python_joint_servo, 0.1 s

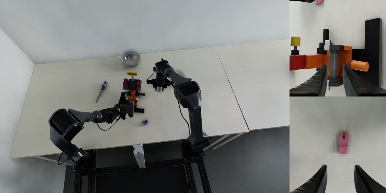R joints 21 125 -92 2 62 26, 398 -167 56, -3 1 -100, -16 -99 -1, 35. L joints -47 100 -34 -14 -22 78, 299 32 87, 60 -46 -65, -69 11 -71, 21. Camera -156 -33 998, 47 -3 -88, -9 -100 -1
right.servo_j([0.362, 2.177, -1.597, 0.035, 1.089, 0.449])
right.gripper.move(0.035)
left.servo_j([-0.814, 1.743, -0.588, -0.246, -0.386, 1.364])
left.gripper.move(0.021)

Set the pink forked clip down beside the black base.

right.servo_j([0.355, 2.180, -1.620, 0.014, 1.090, 0.444])
